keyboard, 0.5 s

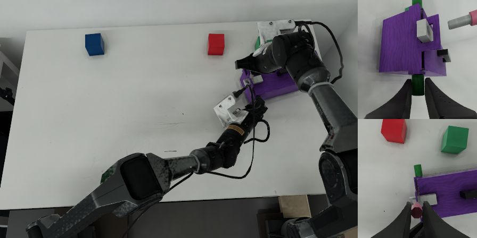R 203 692 424, -5 93 37, 99 1 11, 13. L 225 788 358, 56 30 77, 43 -90 4, 15. Camera 853, 0 93 37, 100 0 0

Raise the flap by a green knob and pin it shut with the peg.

R> d1 x13 L> x15
